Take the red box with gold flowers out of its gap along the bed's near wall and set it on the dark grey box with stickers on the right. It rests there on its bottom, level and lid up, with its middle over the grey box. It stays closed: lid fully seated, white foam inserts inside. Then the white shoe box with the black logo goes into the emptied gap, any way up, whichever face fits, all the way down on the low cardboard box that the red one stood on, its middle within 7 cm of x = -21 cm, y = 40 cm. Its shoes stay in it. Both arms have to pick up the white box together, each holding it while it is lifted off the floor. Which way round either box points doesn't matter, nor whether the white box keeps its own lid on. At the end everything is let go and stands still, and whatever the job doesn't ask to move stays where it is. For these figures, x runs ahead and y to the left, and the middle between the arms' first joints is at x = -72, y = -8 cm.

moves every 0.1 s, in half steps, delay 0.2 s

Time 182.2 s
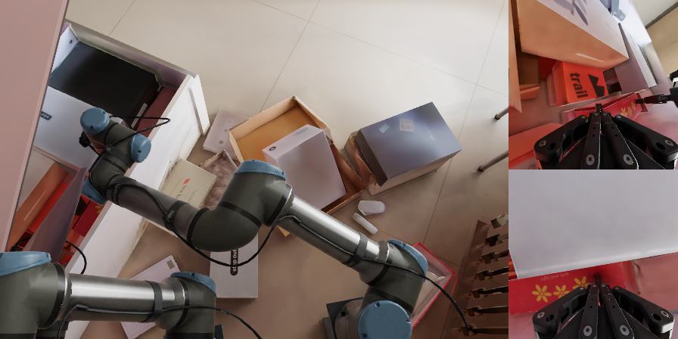C569 R382832371494600494559508580001 L343826312497564577551435556000

R501504498
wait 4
R501504498
R501504498
R501504498
R501504498
R501504498
R501504498
R501504498
R502504499
R498512493
R497512489
R496512486
R495512480
R494510477
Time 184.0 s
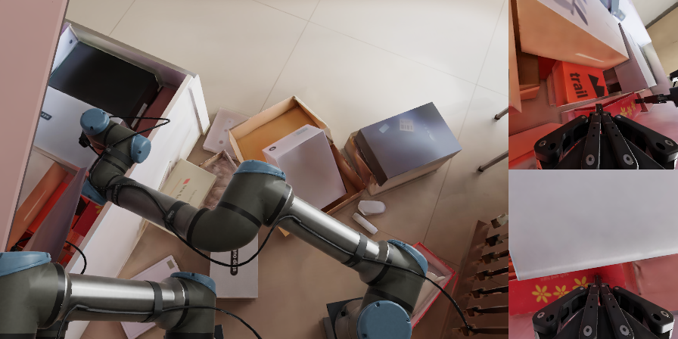C569 R382832371494600495560508580001 L343826312497564577551435556000

R496510478
R497508480
R497508482
R497508482
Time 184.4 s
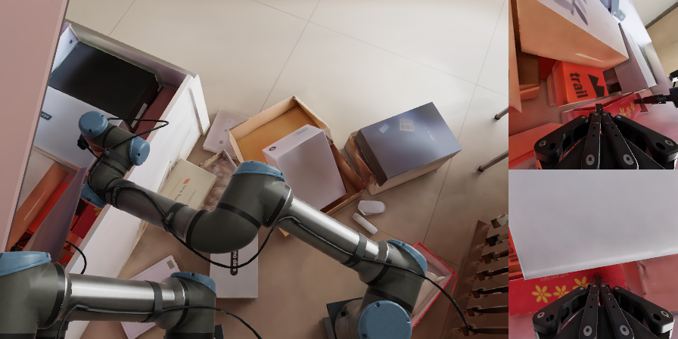C569 R381832369494600495560508580001 L343826312497564577551435556000

R499508483
R499508483
R500508485
R499508487
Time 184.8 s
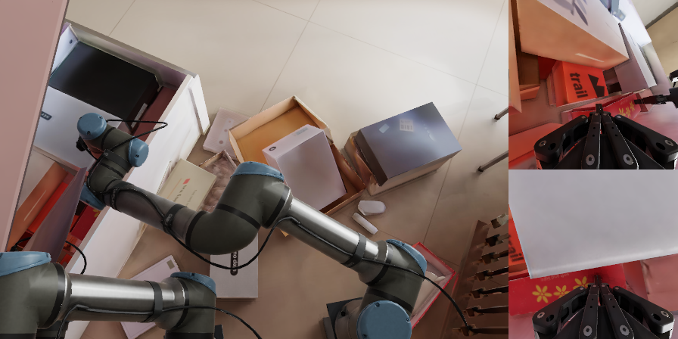C569 R380832368494600495560508580001 L343826312497564577551435556000

R499508487
R498508485
R498508485
R498510485
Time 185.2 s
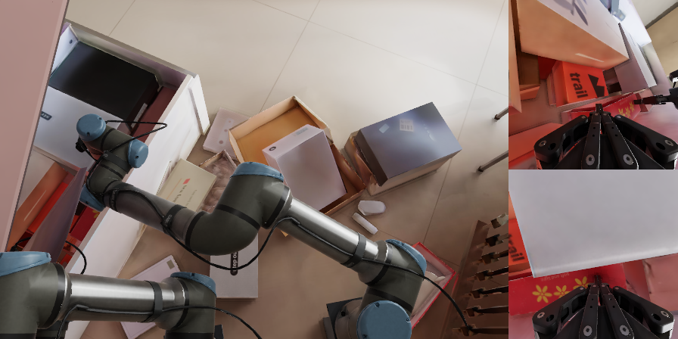C569 R380832367494600495560508580001 L343826312497564577551435556000

R498510485
R498508485
R499508483
R500508485
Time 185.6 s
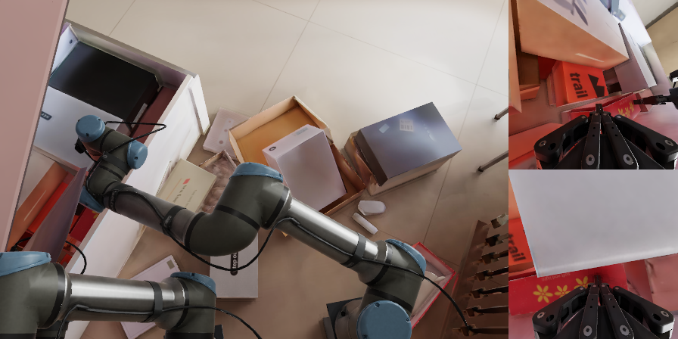C569 R379832366494600495560508580001 L343826312497564577551435556000

R499508487
R501508490
R501508490
R502510492
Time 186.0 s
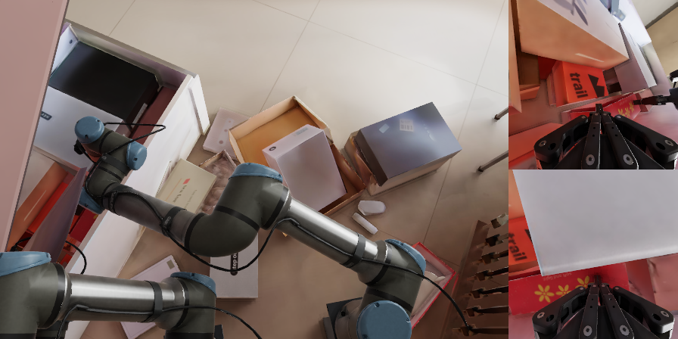C569 R379832365494600495559508580001 L343826312497564577551435556000

R500500500500500500500
hold
R500498500
R502496501
R502496501
R502496501
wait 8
R505484510 L502500501
R511472518
R529464550501496502500 L501500504498498499500
R544462579505494506500 L500500508496498501500
R551476590505492506500 L501498511
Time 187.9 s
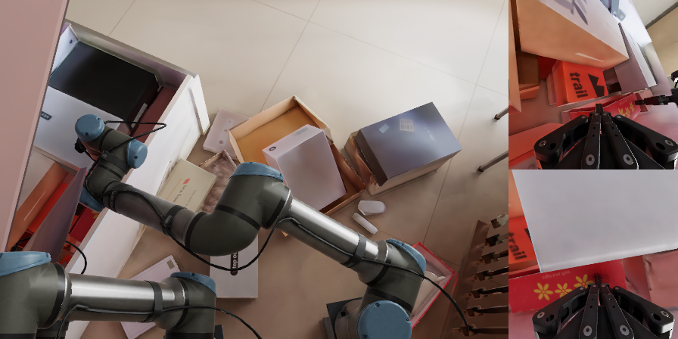C569 R381829368494600495559508580001 L343826312497564577551435556000

R547486582505494504500 L502498509496500501500
R527508550 L502514501488494497500
R512524524502496501500 L504532495481490494500
R501546504 L509556492470486489500
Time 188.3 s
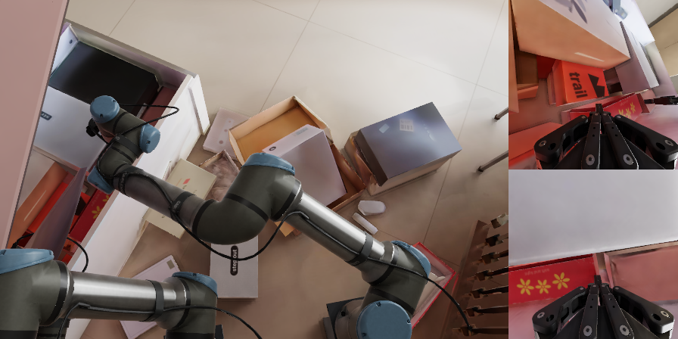C569 R390827382492600497555507583001 L344827313497567574550437559000

R499558502502494501500 L517570492462486487500
R499552502 L516564494464488488500
R501542502 L510548493472490490500
R502522501 L505524497487494494500
